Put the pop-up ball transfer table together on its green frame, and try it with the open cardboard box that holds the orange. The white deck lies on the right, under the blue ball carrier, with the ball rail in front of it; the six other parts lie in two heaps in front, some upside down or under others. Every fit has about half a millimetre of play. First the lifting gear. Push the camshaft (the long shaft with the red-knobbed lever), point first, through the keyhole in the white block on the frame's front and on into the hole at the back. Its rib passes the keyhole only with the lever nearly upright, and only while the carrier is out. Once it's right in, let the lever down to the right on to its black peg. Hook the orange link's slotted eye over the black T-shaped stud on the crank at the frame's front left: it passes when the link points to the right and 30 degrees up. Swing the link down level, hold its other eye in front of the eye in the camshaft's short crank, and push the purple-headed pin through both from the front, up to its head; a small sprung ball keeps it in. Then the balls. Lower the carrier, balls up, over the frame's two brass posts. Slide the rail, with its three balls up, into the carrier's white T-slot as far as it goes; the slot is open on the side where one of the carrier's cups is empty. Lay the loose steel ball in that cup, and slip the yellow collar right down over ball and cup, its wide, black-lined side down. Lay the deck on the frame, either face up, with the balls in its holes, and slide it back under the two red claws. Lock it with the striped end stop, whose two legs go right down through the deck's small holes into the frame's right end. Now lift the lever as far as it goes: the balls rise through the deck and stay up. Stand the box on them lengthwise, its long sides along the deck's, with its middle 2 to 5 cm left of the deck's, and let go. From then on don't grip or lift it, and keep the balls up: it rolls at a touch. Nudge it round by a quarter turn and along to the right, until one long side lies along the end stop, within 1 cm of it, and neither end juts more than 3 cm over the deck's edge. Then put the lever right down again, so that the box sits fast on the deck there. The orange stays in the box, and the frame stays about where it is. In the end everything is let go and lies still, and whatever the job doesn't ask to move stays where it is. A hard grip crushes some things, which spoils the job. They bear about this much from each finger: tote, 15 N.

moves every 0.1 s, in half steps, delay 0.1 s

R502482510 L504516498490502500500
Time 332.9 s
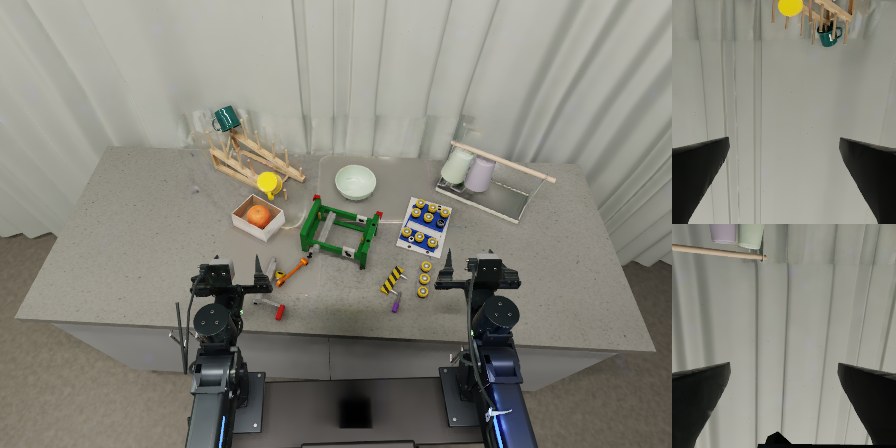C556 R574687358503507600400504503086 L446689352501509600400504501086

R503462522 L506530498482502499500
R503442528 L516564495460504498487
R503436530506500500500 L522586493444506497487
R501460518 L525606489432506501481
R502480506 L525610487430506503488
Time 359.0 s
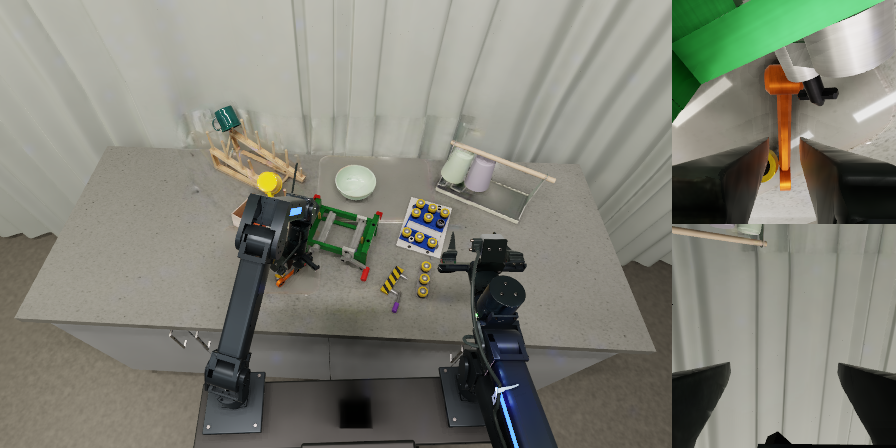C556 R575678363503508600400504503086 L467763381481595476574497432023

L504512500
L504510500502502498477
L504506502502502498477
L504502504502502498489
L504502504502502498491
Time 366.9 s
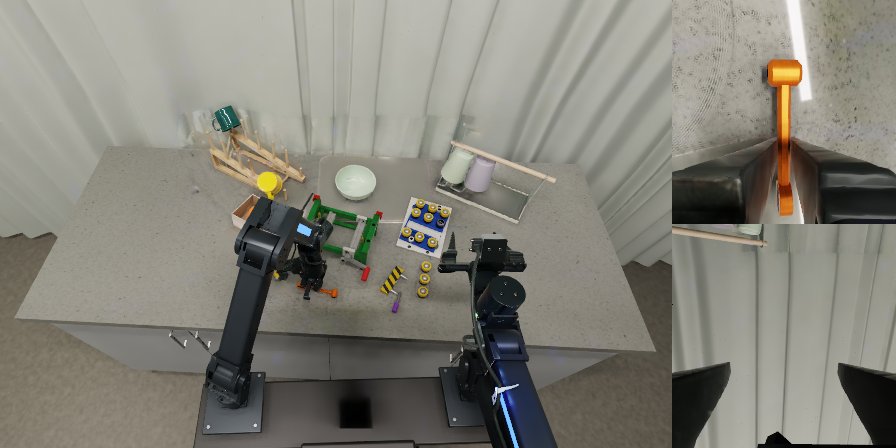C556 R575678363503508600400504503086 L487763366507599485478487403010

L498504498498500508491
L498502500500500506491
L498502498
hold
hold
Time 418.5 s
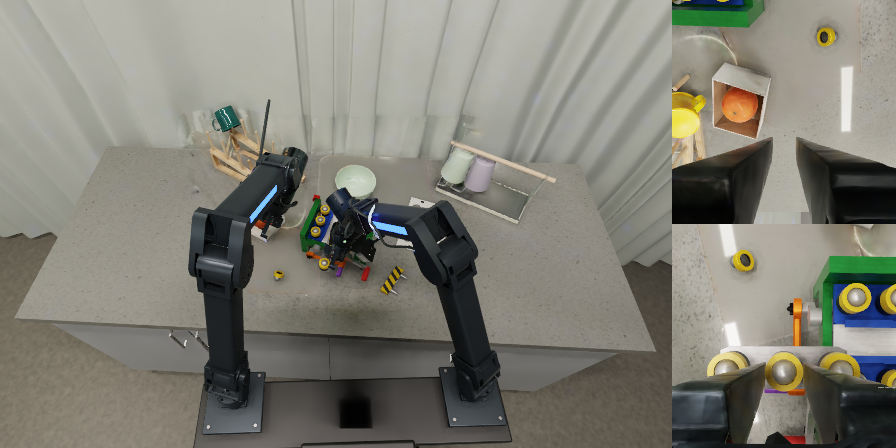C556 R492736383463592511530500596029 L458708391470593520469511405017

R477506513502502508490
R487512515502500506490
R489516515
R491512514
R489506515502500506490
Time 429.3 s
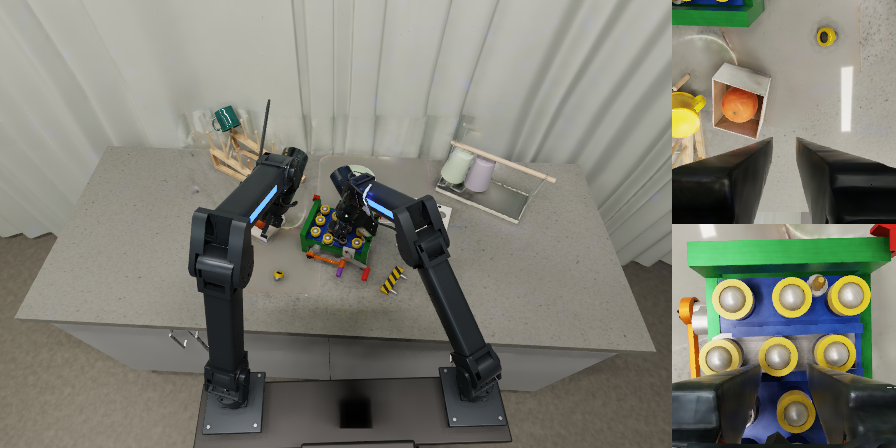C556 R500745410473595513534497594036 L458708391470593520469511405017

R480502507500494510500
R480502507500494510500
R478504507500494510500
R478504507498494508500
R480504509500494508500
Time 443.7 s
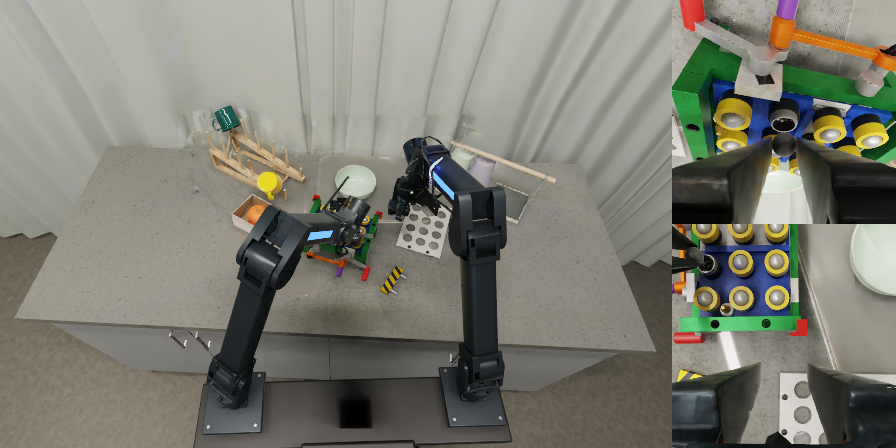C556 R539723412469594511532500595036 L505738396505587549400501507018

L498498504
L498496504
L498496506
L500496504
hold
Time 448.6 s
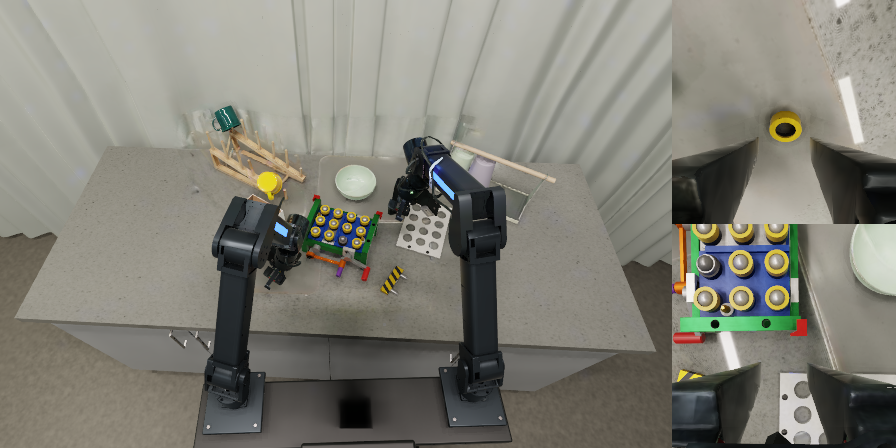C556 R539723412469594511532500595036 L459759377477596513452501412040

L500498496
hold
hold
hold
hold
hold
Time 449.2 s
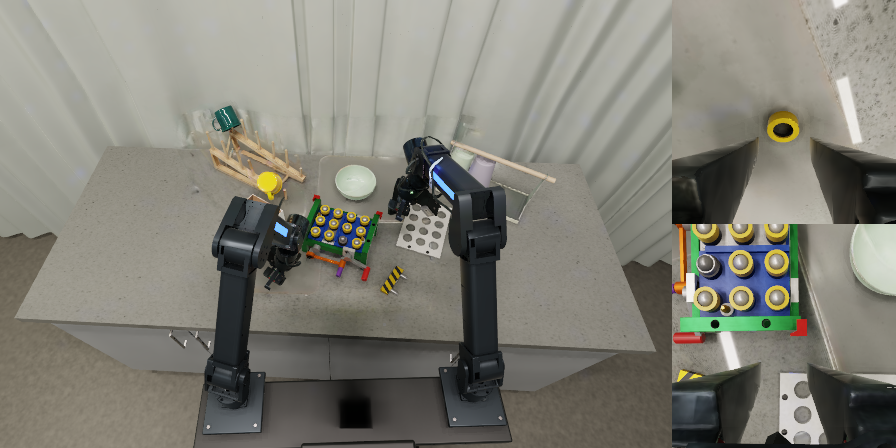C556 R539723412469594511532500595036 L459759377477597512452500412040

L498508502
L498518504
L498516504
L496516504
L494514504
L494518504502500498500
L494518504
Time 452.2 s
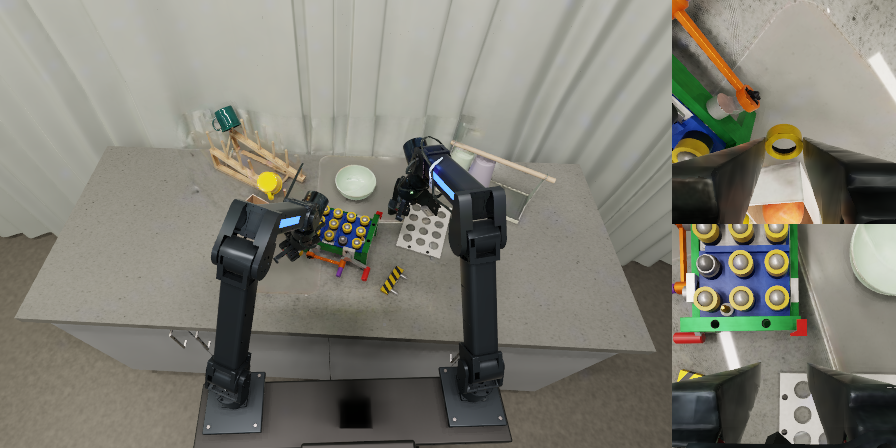C556 R539723412469594511532500595036 L475739386486597520421501438028

L605456533498574502490
L611482533500576502490
L611498531500578502490
L589512526502564502490
L567520521502548502490
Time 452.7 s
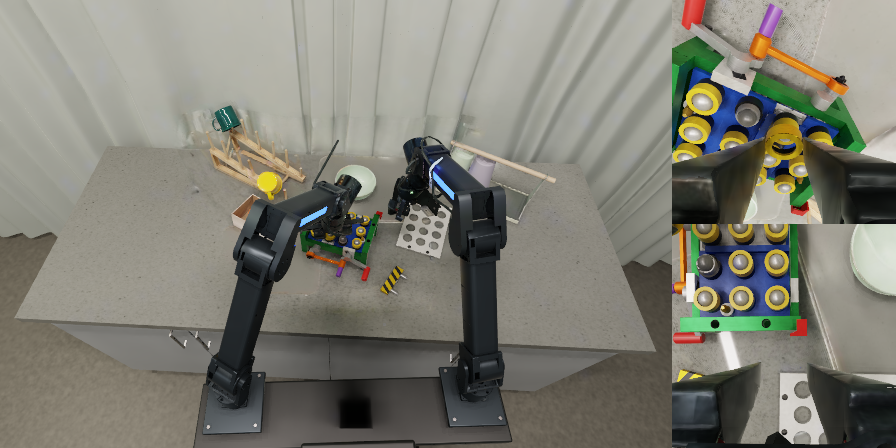C556 R539723412469594511532500595036 L501733395499597525400501494028

L535522512502526502490
L520520507502512498490
L510510504
L508504502
L506500502
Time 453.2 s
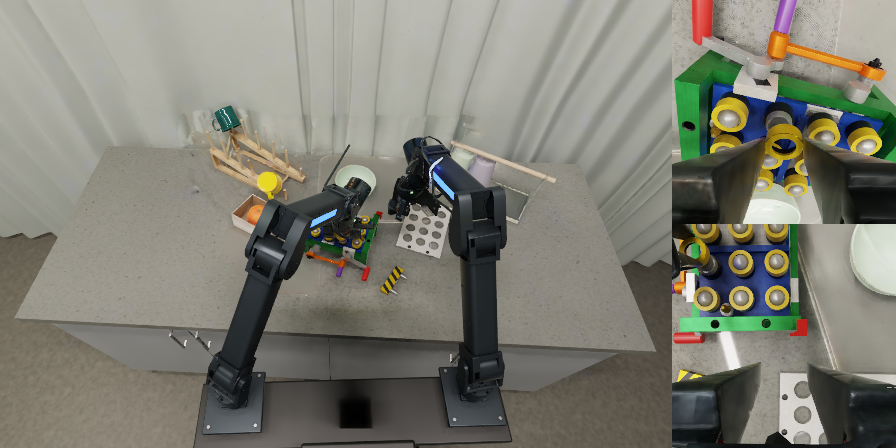C556 R539723412469594511532500595036 L504737396501597526400500505029

L506498502
L506498502
L506498502
L506498502
L504498502
hold
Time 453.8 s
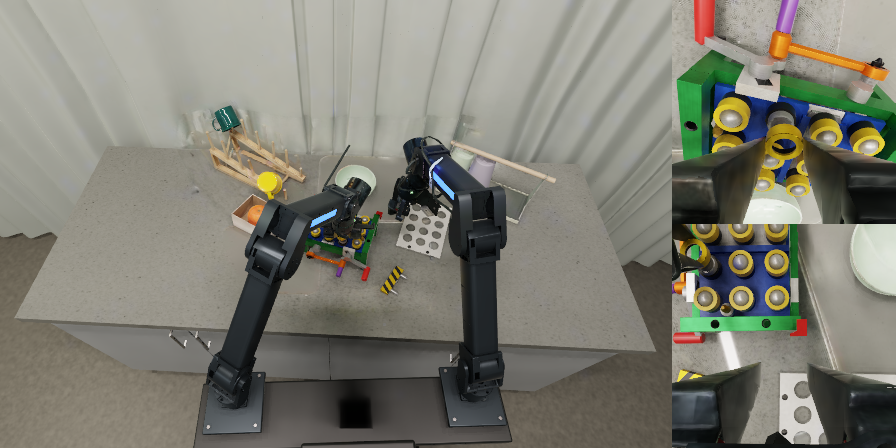C556 R539723412469594511532500595036 L505737396502597526400500505029

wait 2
L502502500
L502504500
L502506500498500500490
L502508500
L500510500
L500514498498502500490
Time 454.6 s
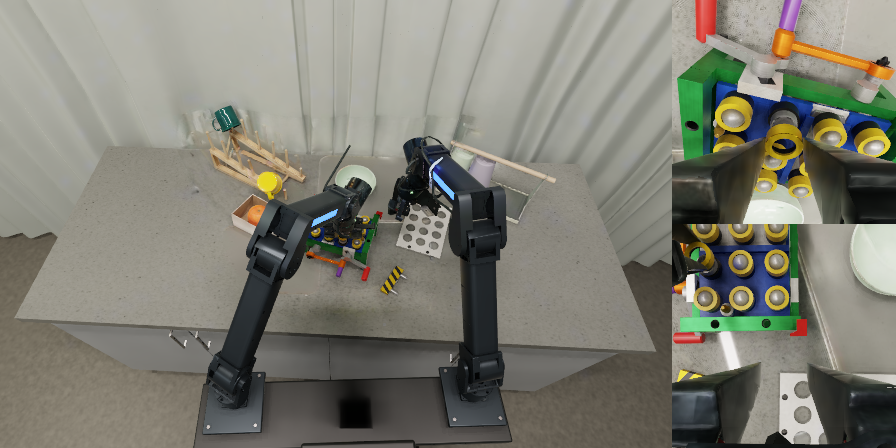C556 R539723412469594511532500595036 L505738397502597526400501506029

L500514500
L500514500
L498514500
L498516500
L498516500
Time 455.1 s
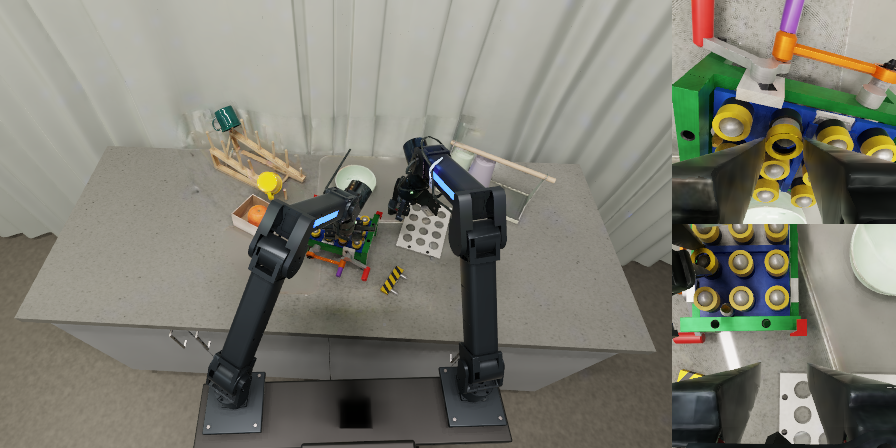C556 R539723412469594511532500595036 L506741397503597525400501507029

L498516500
L498518500
L500516500
L500506502
L500506502
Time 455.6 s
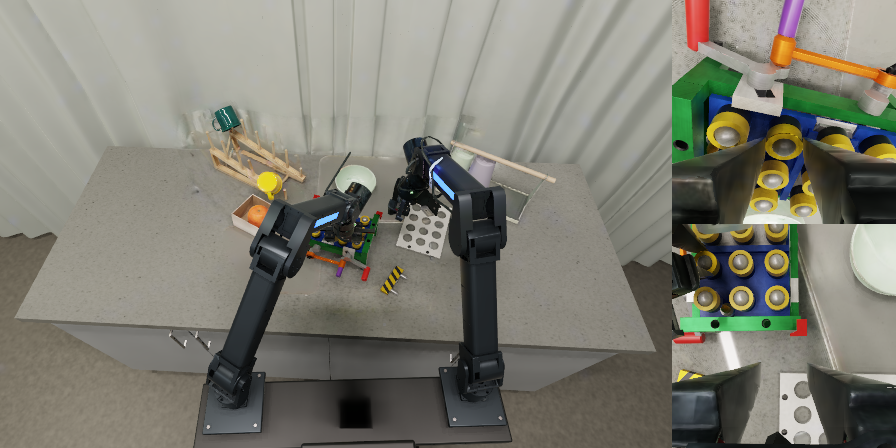C556 R539723412469594511532500595036 L506743397502597525400501507029

L500506502
L500506502
L500506502
L500504502
L500504502
L500504502
L500500500
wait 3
R510508504 L500502500500500500514
R522518507 L500502500500500500507
R539536514 L500494498500500500505
R551552519500500498500 L496484492
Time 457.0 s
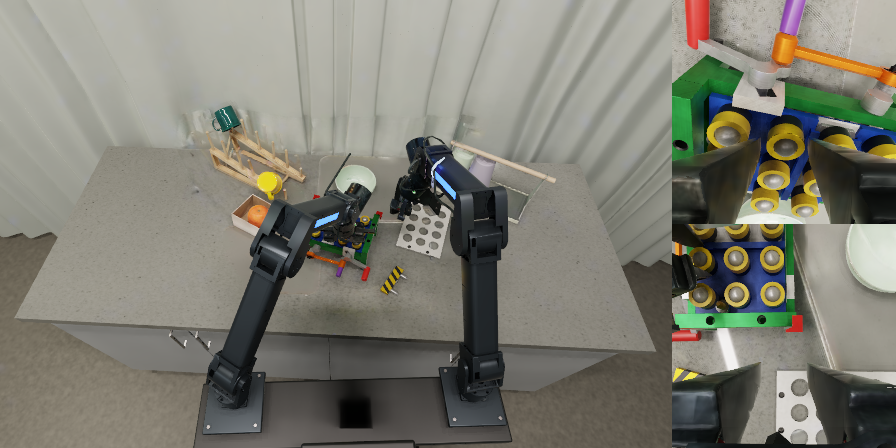C556 R541724413468594512532499595036 L506744397503597525400501507036

R545550514 L496480492
R545548516 L492468492
R547550518500496498500 L487460489
R555554521 L483456487
R557554521 L462460490
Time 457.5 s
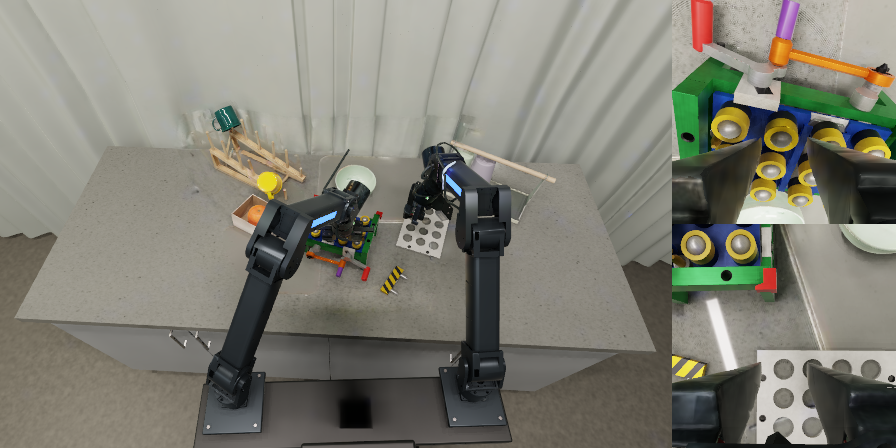C556 R553735416469595511533499595036 L505739395503597525400501507035

R555552521 L444466489
R553552521500498498500 L436468491
R551552519 L434470493
R549552518 L430472493500502502500
R549552516 L424474494
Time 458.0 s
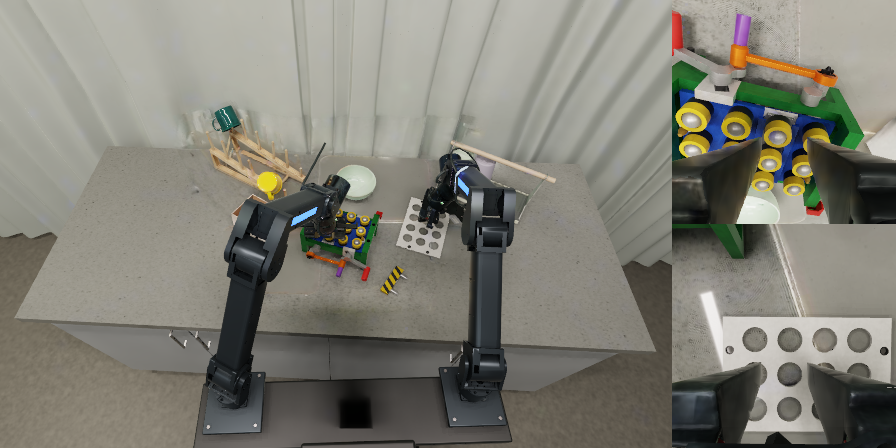C556 R566747421470595511533499595036 L491733393502597524400501506035

R534536510 L450480498
R522532505498500500495 L452480496
R518532509498500500495 L442478493
R522540509 L424474494
R520532503 L448478497
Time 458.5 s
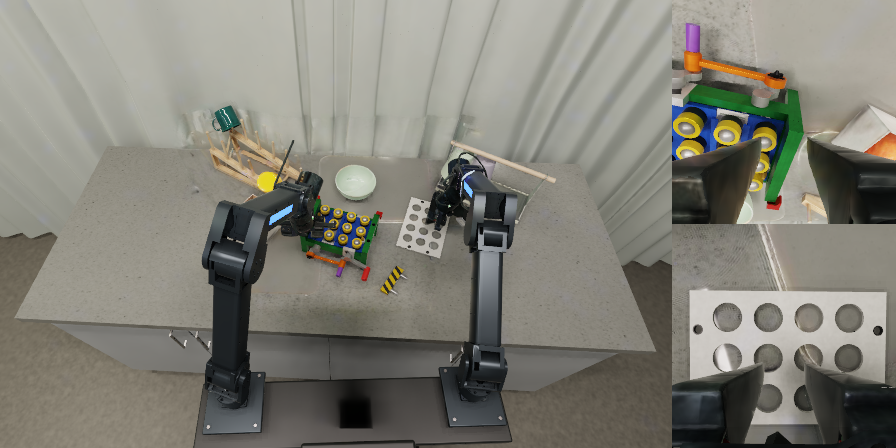C556 R574755425470595512533499594031 L474729392502597524400500506035

R510522498 L460482496
R500514500 L462484494
R498514500 L454482496
R498514500 L462482496
R498514498 L472484495
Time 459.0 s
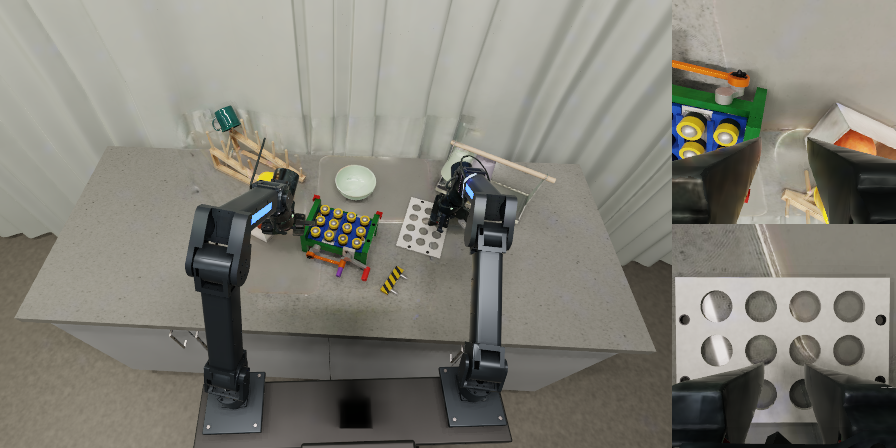C556 R575758425471595511533499594031 L465726392502597525400500506035

R498512498 L480488493
R498510498 L484488493
R498510498 L486490495
R498510498 L484488495
R496510498 L484488495
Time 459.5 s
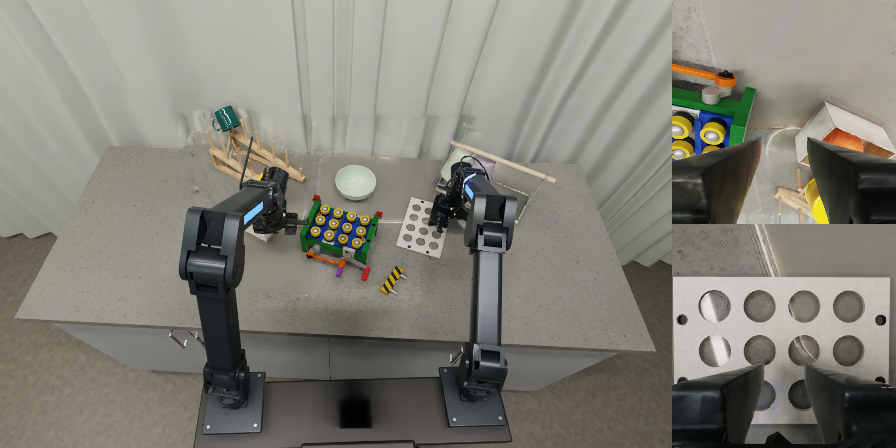C556 R575758425471595511533499594031 L461725391502597525400500506035

R498506498 L484488495
L488490495
L494492494
L500492496
L502492496
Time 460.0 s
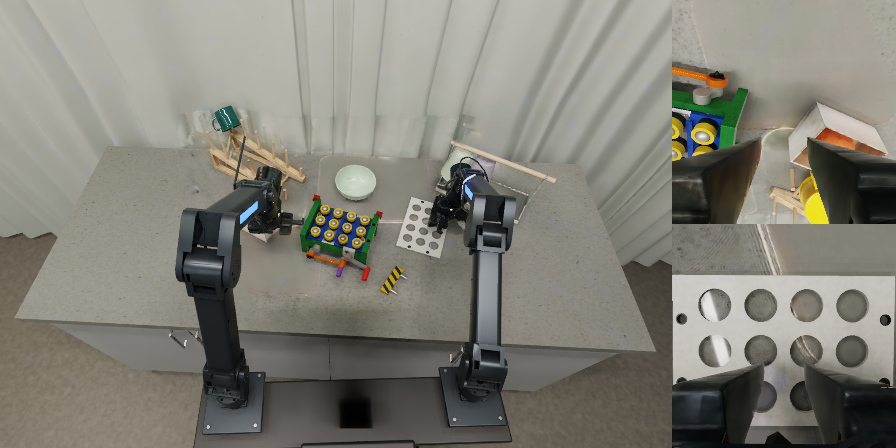C556 R575759425470595511533499594031 L458725391502597525400500506035

L500492496
L500492498
L500494498
hold
hold
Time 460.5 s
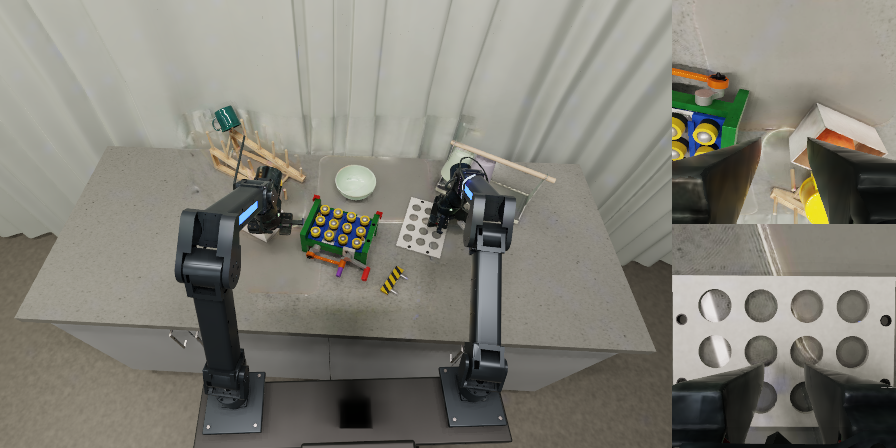C556 R575759425470595511533499594031 L458724390502597524400500507035

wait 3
R496508500
R494518500
R492522502
R494520502
R496516502
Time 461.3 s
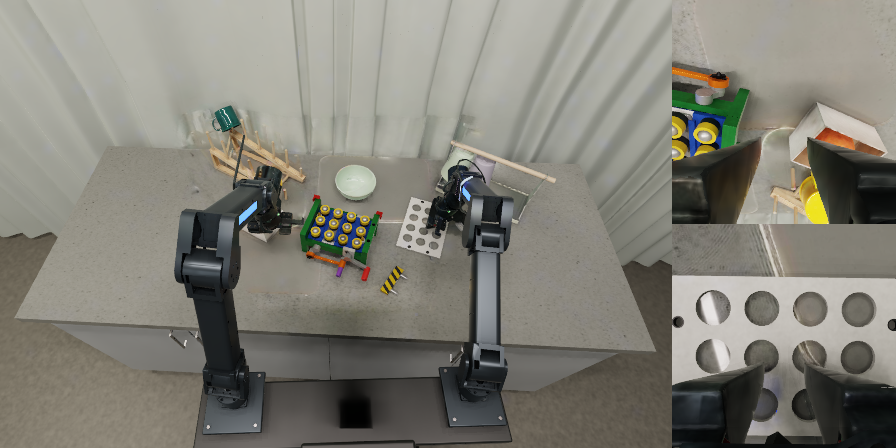C556 R574762425470595510532500595031 L458724390502597524400500507035

R498514504
R496514506
R496514506
R498508504500502498469
R500502502500502498469
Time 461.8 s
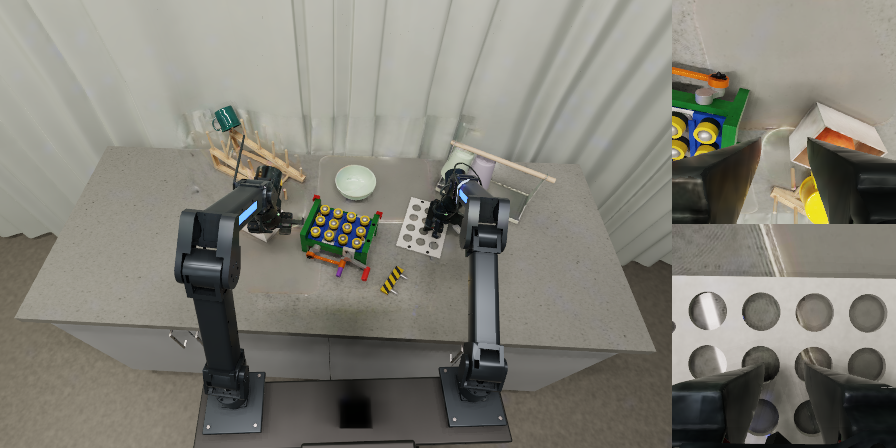C556 R573766425470595510532500595024 L458724390502597524400500507035

R502500500500502498483
R502502500500502498487
R502502500500502498487
R502502500500502498487
hold
hold
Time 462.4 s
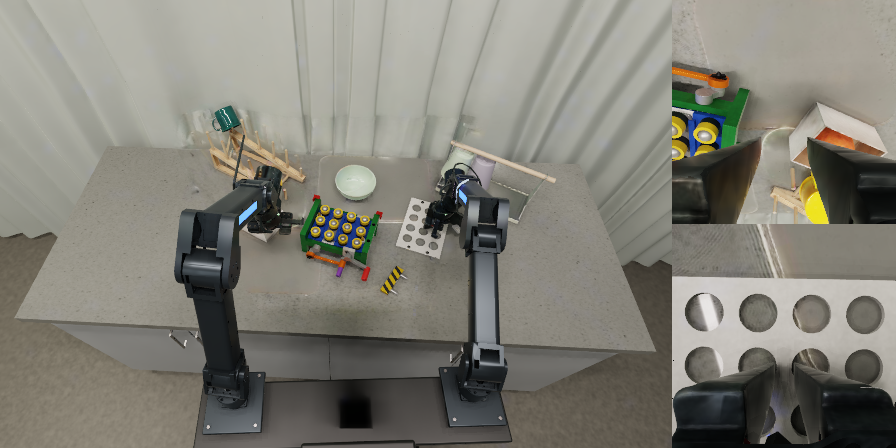C556 R573766425470595511532499595014 L458724390502597524400500507035

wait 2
R502494500
R502486500
R502466498
R502448498
R496420498504502508490
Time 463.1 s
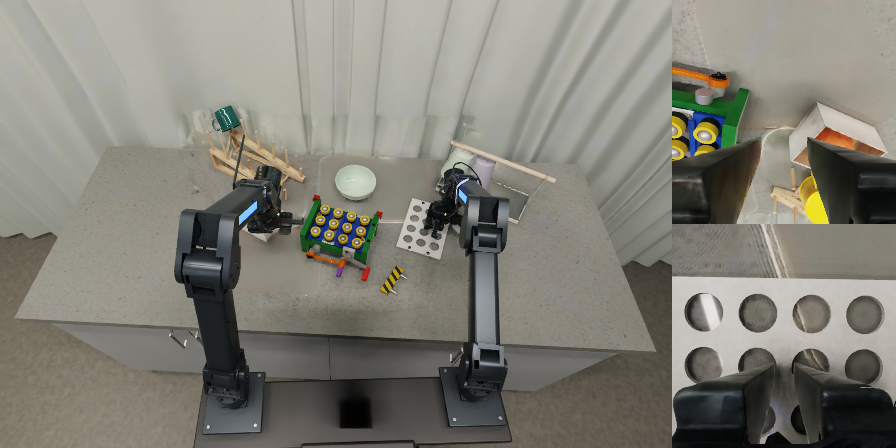C556 R573764424473596509533500594014 L458724390502597524400500507035

R490404496505502512490
R485386487507506518490
R479376479509508522490
R477368475503508512490
R475366477500508500490
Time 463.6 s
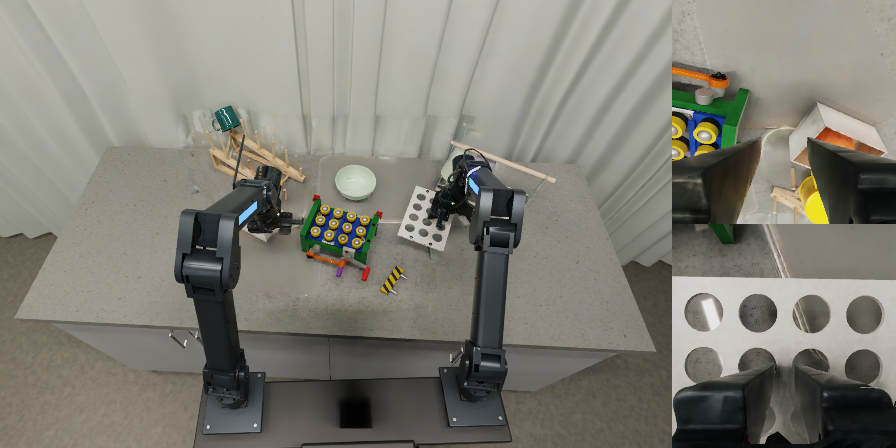C556 R571742421467594513537500593014 L458724390502597524400500507035

R473368471489506481490
R472372467480504467490
R474386465480496463490
R476404461484488463490
R476450465489466471490
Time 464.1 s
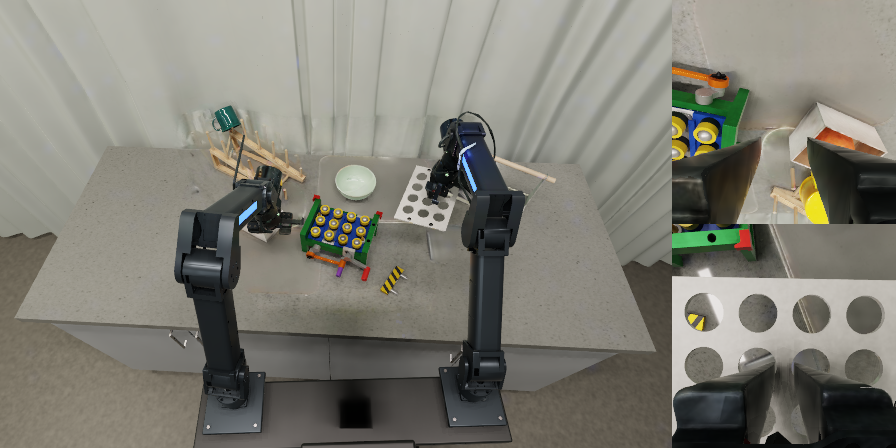C556 R565711416491599506536498593014 L458724390502597524400500507035

R475478473493448480490
R471496487498432490490
R470502495502424492490
R468506496504420494490
R466500500506420494490
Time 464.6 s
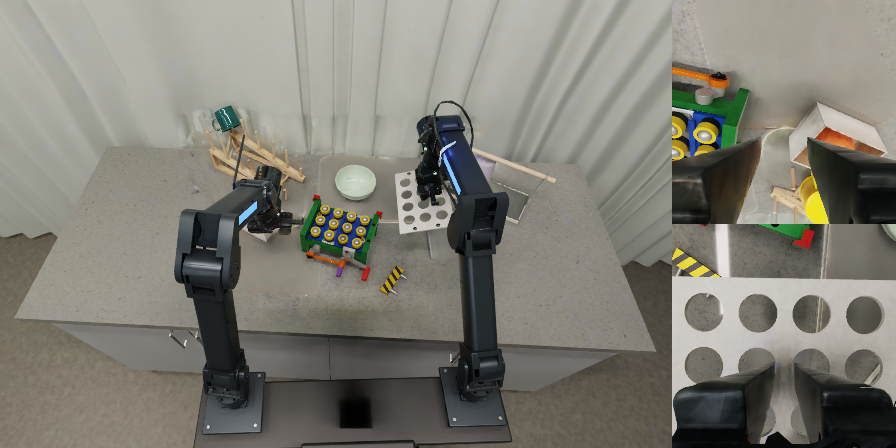C556 R558712411501600501487499599014 L458724390502597524400500507035

R466496502508420494490
R466496502506418494490
R466498502506418494490
R466498502506418494490
R466498502504418492490
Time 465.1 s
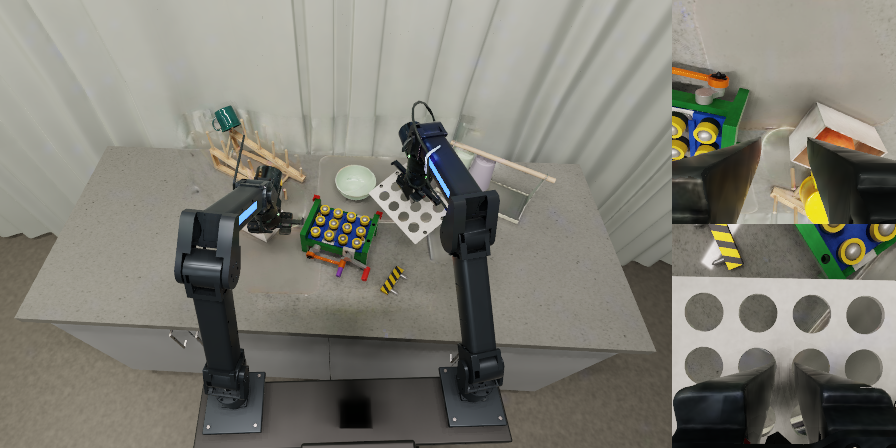C556 R550715411504600504437499578014 L458724390502597524400500507035

R464496504504418492490
R464498504504418492490
R466502502504418492490
R466502504504420492490
R464498506504420492490
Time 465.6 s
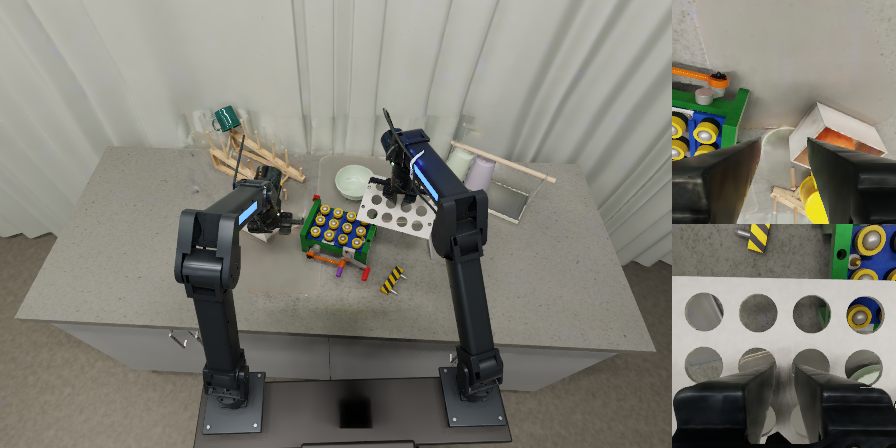C556 R542718409508599507402506521014 L458724390502597524400500507035

R462496506504418492490
R462500504502418492490
R464500504502418492490
R462502504502420492490
R462504504500420490490
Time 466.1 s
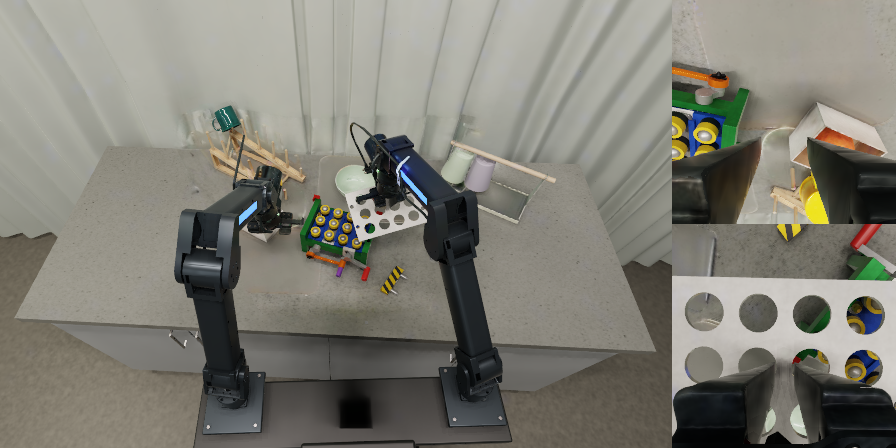C556 R534720409510599512409514461014 L458724390502597524400500507035

R460502504500418490490
R460504504500418490490
R460504504500420490490
R460508504499420488490
R460508502499420488490
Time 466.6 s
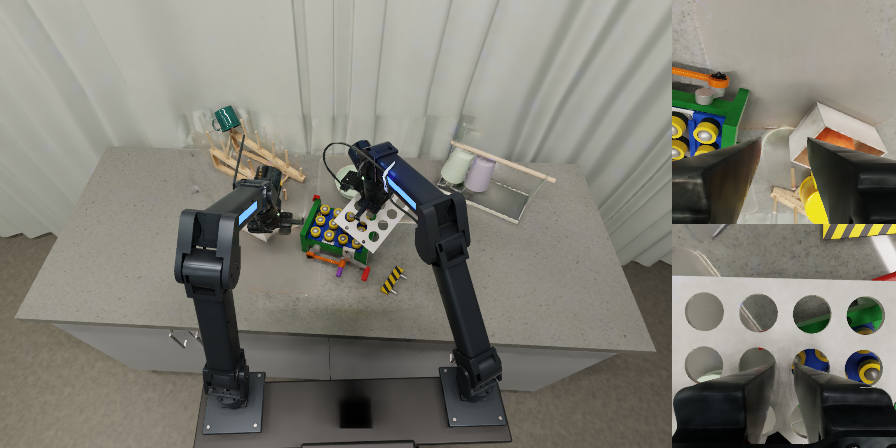C556 R527722408512598517445520419014 L458724390502597524400500507035

R458508502499420488490
R458504504498420490490
R458508502499420488490
R458508502497420486490
R456506502499420486490
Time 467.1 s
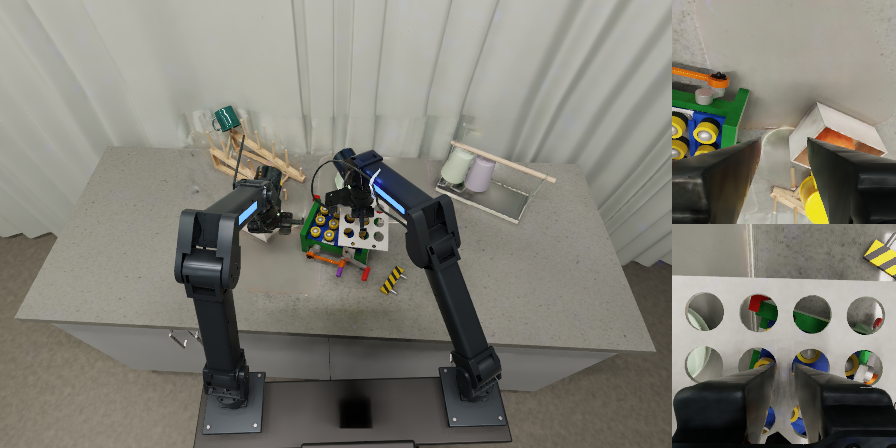C556 R520725408513597521503521402014 L458724390502597524400500507035

R456506502497420486490
R458506502497420486490
R458508502497420484490
R456506500497420484490
R456506502497420484490
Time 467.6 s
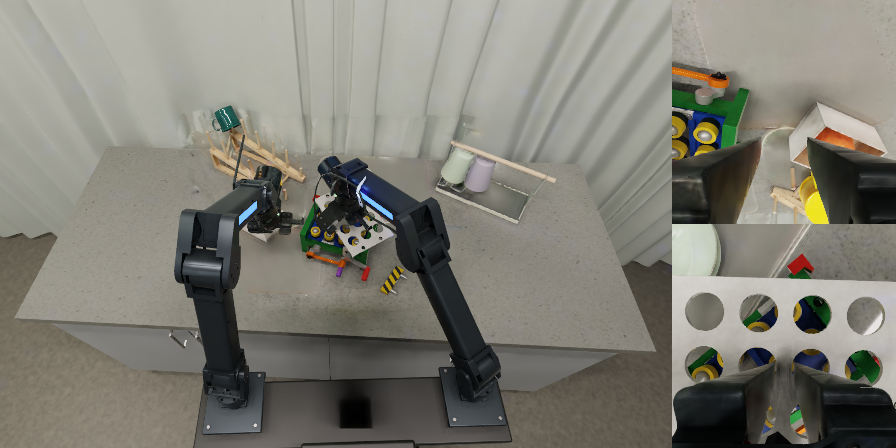C556 R512728407513596526561513422014 L458724390502597524400500507035

R458506502497422484490
R460508502497424484490
R466516500497440488490
R472524503498456492490
R482524503498474498490
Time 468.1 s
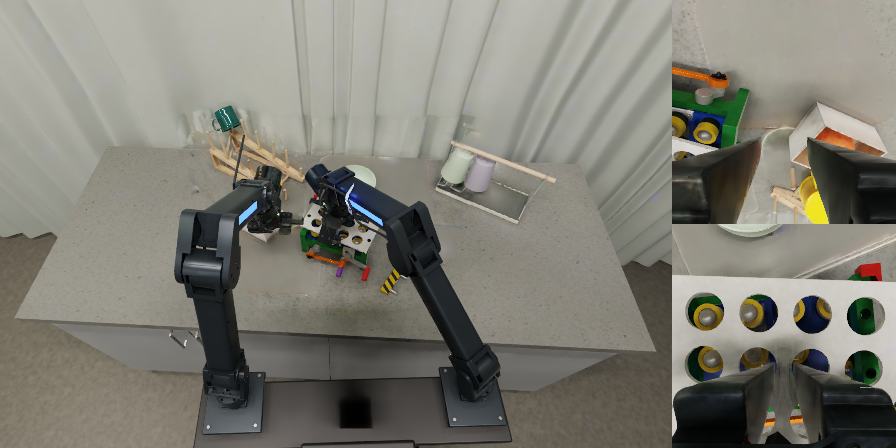C556 R505732408512594531594500465014 L458724390502597524400500507035

R490520502498488502490
R492508500498494504490
R494502500
R494498500
R494498500
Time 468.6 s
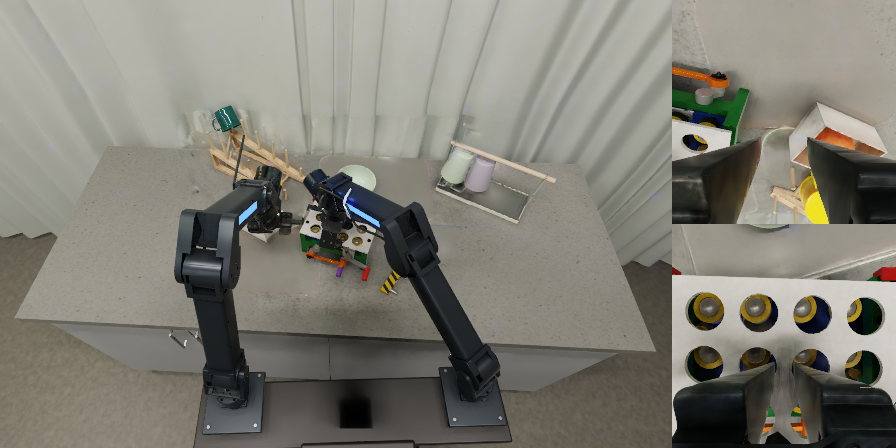C556 R504736408512594531595498469014 L458724390502597524400500507035

R494496502
R492496502
R494496502
hold
hold
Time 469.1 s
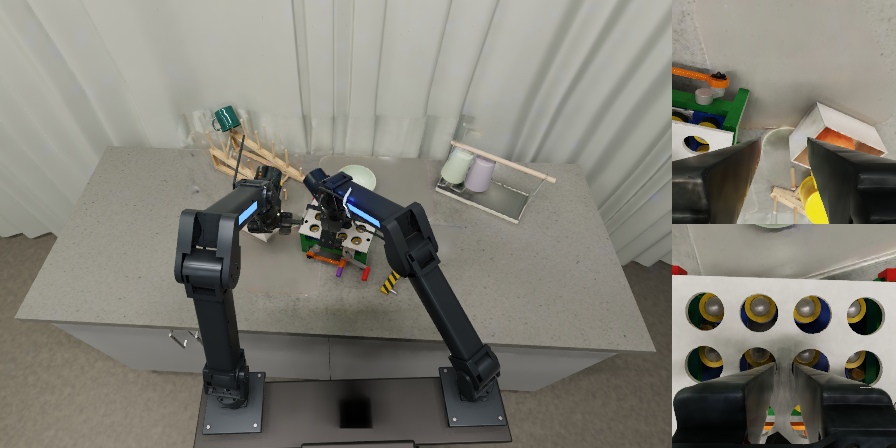C556 R503735408510595531596500470014 L458724390502597524400500507035

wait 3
R500502500
R498506500
R498512500
R498514500498498500490
R496516500
